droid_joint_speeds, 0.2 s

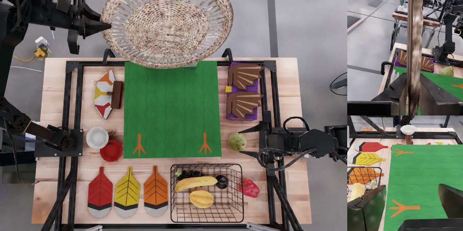R joints 3 37 53 -45 3 0, -2 -219 305, 1 88 -48, 100 1 3, 51. L joints 69 100 117 -59 62 28, 312 171 424, 1 -95 -32, -98 -7 17, 8. Camera -2 -3 920, 13 -1 -99, 0 -100 1

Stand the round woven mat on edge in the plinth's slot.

[0.00, 0.00, 0.00, 0.00, 0.00, 0.00, 0.37, 0.00, 0.08, 0.06, 0.06, 0.00, 0.21, 1.00]
